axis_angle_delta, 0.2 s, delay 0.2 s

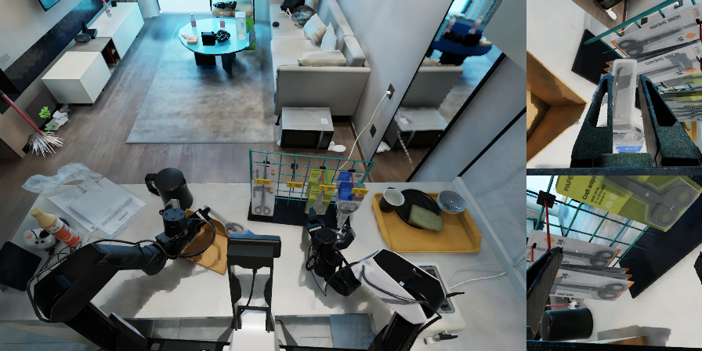R 378 -185 277, 93 -2 -37, -34 -46 -82, 100. L 382 185 302, 87 -26 -43, 16 -66 73, 19. Camera -43 -19 1051, 62 2 -79, 6 -100 1

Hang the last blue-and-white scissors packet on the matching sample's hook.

right position: -1.6 4.1 0.3; rotation: 0.97 0.13 -0.19 14.8; gripper: 10.1
left position: -0.1 -4.3 -1.4; rotation: -0.89 0.20 0.42 16.6; gripper: 0.0
